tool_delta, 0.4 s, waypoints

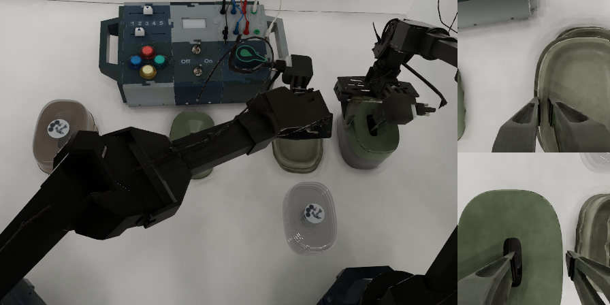R 324 695 373, -7 93 -35, -100 -9 -4, 47. L 156 692 349, -3 95 31, 100 5 -4, 5. Camera 767, 8 92 40, 100 -8 0

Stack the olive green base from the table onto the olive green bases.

R500500499500500500499 L512515508497503499495
